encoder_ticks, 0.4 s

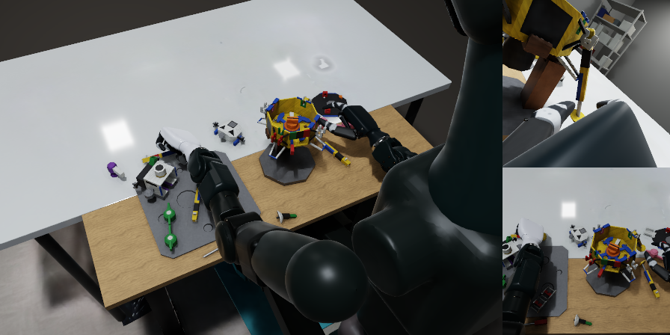R joints -14 -13 8 3 -48 0 -8, 509 -163 116, 76 65 -7, 57 -60 56, 25, tips -31 58 214, -22 100 207, -28 67 143, -46 80 131, -69 89 130. L joints -45 5 2 50 119 4 -1, 652 226 17, 59 13 -80, 80 -8 59, 26, tips 7 70 218, 2 116 214, 16 73 153, 34 84 140, 58 94 142. Camera -140 383 901, 56 -28 -78, -45 -89 0
1894,1900,2137,2088,1499,2053,1954,25,-31,58,214,-22,100,207,-28,67,143,-46,80,131,-69,89,130,1533,2109,2066,2620,3405,2093,2035,26,7,70,218,2,116,214,16,73,153,34,84,140,58,94,142

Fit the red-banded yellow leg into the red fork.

1894,1900,2137,2088,1499,2053,1954,33,-31,59,214,-22,99,207,-28,67,143,-46,80,131,-69,89,130,1522,2109,2067,2648,3404,2102,2051,23,7,70,218,2,116,214,16,73,153,34,84,140,58,94,142
